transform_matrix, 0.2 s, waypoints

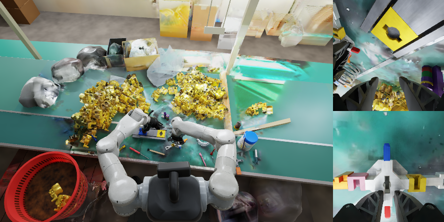R 435 -66 38, 0 0 -100, -35 94 0, 14. L 531 35 111, 11 -66 -74, 82 48 -30, 32. Camera -119 31 1310, 54 -2 -84, -5 -100 -1
right matrix: -0.936 -0.352 -0.001 0.435 -0.352 0.936 -0.005 -0.066 0.003 -0.004 -1.000 0.038; gripper: 0.014
left matrix: -0.559 0.821 0.113 0.531 0.577 0.484 -0.658 0.035 -0.595 -0.303 -0.745 0.111; gripper: 0.032

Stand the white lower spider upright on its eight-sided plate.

right matrix: -0.935 -0.353 -0.002 0.434 -0.353 0.935 -0.003 -0.065 0.003 -0.002 -1.000 0.038; gripper: 0.000
left matrix: -0.559 0.821 0.114 0.532 0.577 0.484 -0.658 0.035 -0.596 -0.302 -0.744 0.112; gripper: 0.033
